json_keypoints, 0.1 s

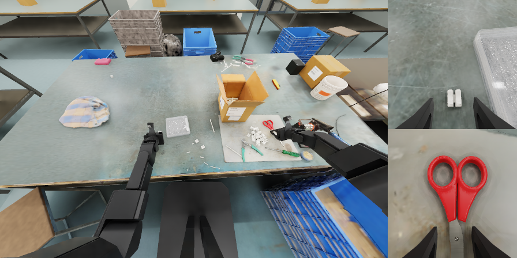R 558 -505 14, 61 16 -77, 25 -97 0, 36. L 539 247 34, 81 5 -59, 6 -100 0, 42. Base. Camera 218 23 637, 50 0 -86, -1 -100 0
{"right": {"points": [483.8, -524.4, 107.2, 550.5, -478.2, 14.4, 564.6, -532.4, 14.5]}, "left": {"points": [442.1, 241.8, 104.5, 540.9, 216.5, 34.1, 537.3, 278.2, 34.0]}, "base": [0.0, 0.0, 0.000]}

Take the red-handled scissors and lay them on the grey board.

{"right": {"points": [485.2, -522.8, 109.5, 551.1, -475.7, 16.4, 565.9, -531.4, 16.6]}, "left": {"points": [444.1, 240.6, 100.9, 543.1, 215.8, 30.8, 539.1, 277.2, 30.3]}}
